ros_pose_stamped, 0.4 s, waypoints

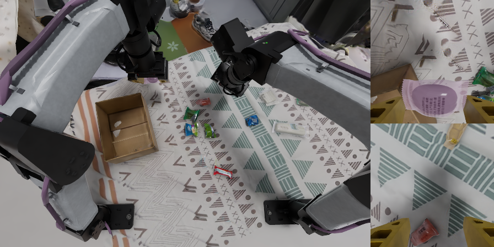R 417 -100 101, 39 -6 -92, -55 -82 -17, 49. L 403 142 148, 5 -1 -100, 0 -100 1, 52. Camera 138 48 551, 29 -1 -96, -2 -100 1
right_pose: {position: {x: 0.4170, y: -0.1001, z: 0.1013}, orientation: {x: -0.933, y: 0.299, z: -0.199, w: 0.029}}
right_gripper: {position: 0.0485}
left_pose: {position: {x: 0.4031, y: 0.1422, z: 0.1477}, orientation: {x: 1.000, y: -0.002, z: 0.023, w: 0.006}}
left_gripper: {position: 0.0524}

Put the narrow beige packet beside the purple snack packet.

right_pose: {position: {x: 0.4954, y: -0.1765, z: 0.0924}, orientation: {x: -0.870, y: 0.481, z: -0.079, w: 0.079}}
right_gripper: {position: 0.0416}
left_pose: {position: {x: 0.3158, y: 0.0327, z: 0.0963}, orientation: {x: 0.999, y: 0.001, z: -0.043, w: -0.023}}
left_gripper: {position: 0.0505}
